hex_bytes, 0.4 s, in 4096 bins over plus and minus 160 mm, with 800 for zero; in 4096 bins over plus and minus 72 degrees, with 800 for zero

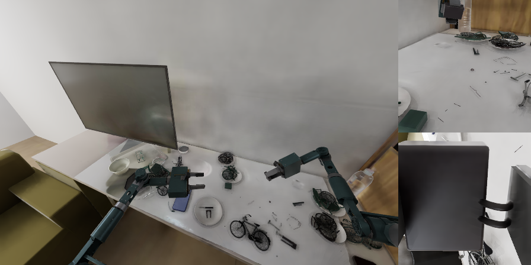R 364 585 474, -87 48 -15, 44 87 23, 39. L 7 569 437, 100 0 3, 3 0 -100, 63. Base. Camera 746, -1 54 84, 100 1 0

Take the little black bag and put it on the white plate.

81050AC75A2E8D88DDFFF803813D137F87FA7FD397800800800
